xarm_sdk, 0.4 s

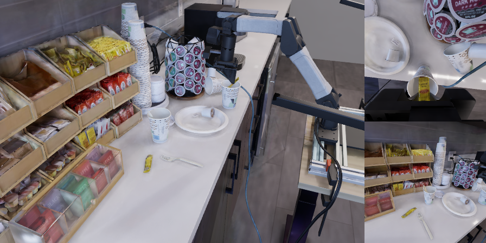R 412 -72 132, 7 1 -100, 17 -98 1, 29. Camera 119 1219 681, 33 -80 -50, -92 -38 0
arm.set_servo_cartesian([411.6, -71.6, 132.0, 179.7, -4.0, 10.1])
arm.set_gripper_position(333)

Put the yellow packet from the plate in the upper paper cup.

arm.set_servo_cartesian([408.2, -65.7, 94.2, 180.5, -0.1, 10.1])
arm.set_gripper_position(309)
